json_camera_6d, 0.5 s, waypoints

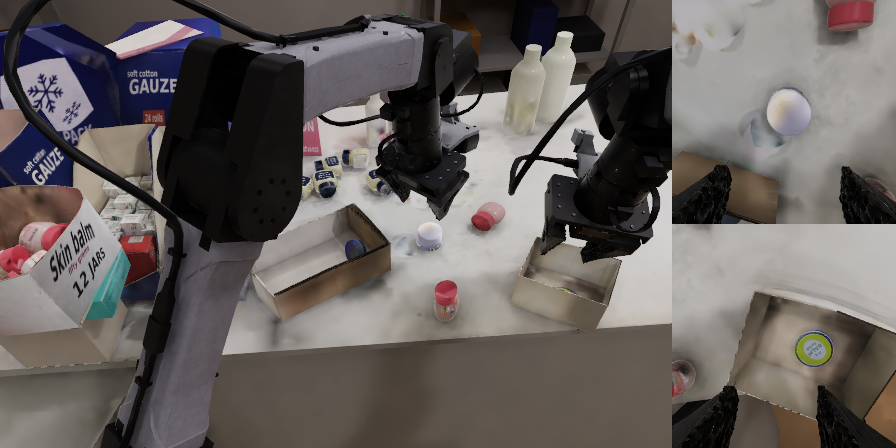R 284 30 575, -2 58 81, 97 21 -12, 48. L 125 -31 667, 20 61 77, 72 44 -54, 63. Camera 549, -9 -72 -69
{"right": {"position": [0.284, 0.030, 0.575], "rotation": [0.246, -0.786, 0.567, 0.969, 0.215, -0.124], "gripper": 0.048}, "left": {"position": [0.125, -0.031, 0.667], "rotation": [0.670, -0.655, 0.349, 0.715, 0.444, -0.539], "gripper": 0.063}}

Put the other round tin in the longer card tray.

{"right": {"position": [0.263, 0.011, 0.570], "rotation": [0.137, -0.852, 0.505, 0.988, 0.156, -0.004], "gripper": 0.063}, "left": {"position": [0.139, -0.025, 0.692], "rotation": [0.590, -0.739, 0.324, 0.768, 0.391, -0.507], "gripper": 0.063}}
